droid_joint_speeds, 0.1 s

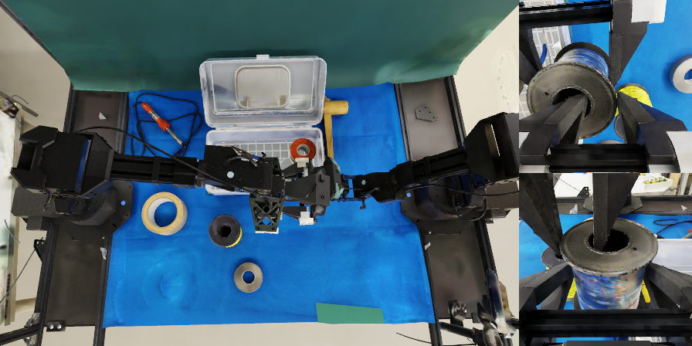R joints 2 8 52 0 -54 1, -9 -12 153, -2 99 -12, 100 2 0, 62. L joints -4 20 -14 -1 80 -1, -34 -5 179, -1 -8 -100, -100 6 1, 24. Camera -164 13 890, 27 0 -96, -1 -100 -1

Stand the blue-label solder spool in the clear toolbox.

[0.01, -0.15, 0.27, 0.01, -0.12, -0.01, 0.00, -0.01, -0.23, 0.35, 0.00, -0.13, -0.01, 1.00]
